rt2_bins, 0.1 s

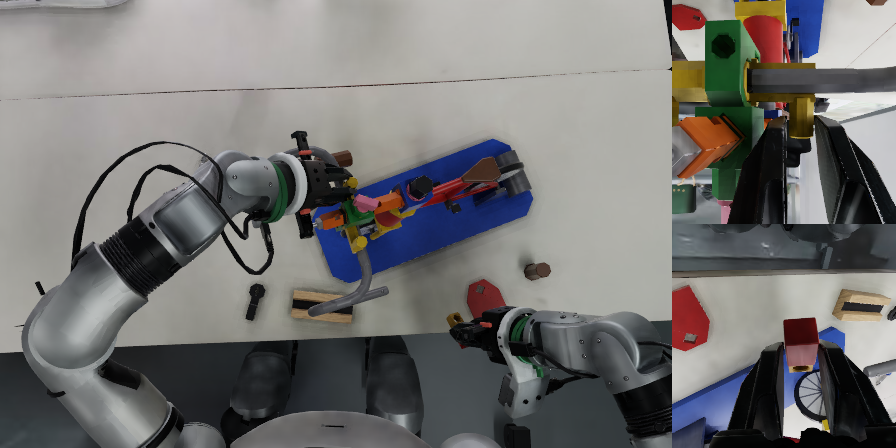R 151 -163 124, 3 45 -89, -24 87 44, 16. L 319 -9 217, 20 -68 -71, 96 29 -1, 12. Camera 176 -7 862, 15 2 -99, 3 -100 -1

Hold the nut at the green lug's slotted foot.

0 129 135 131 141 129 127 255 128 128 128 128 128 128 255
